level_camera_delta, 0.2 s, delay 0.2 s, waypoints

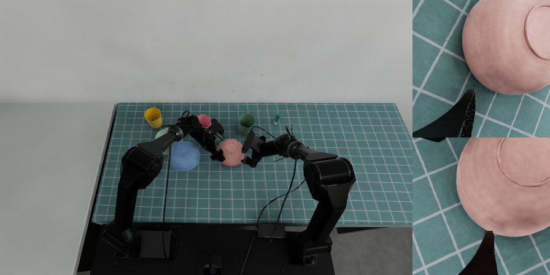R 173 907 393, -45 86 23, 42 -2 91, 77. L 38 893 399, 50 85 -14, 40 -37 -84, 100. Camera 947, -1 89 46, 100 1 0

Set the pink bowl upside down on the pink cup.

R496509493497500500498 L505503500498499499501
